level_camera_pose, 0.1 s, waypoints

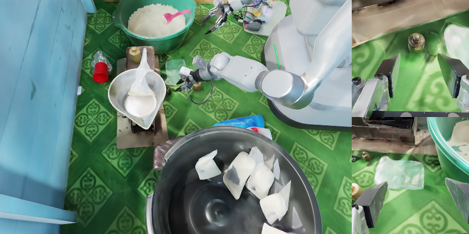R 148 788 933, -74 64 -20, -27 0 96, 72. L 13 953 687, -63 76 15, 23 0 97, 45. Camera 1015, 1 88 47, 100 -1 0
R537697483426564480473500596072 L503738422437576515523500597045

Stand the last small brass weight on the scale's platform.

L503738422437576515523500597046
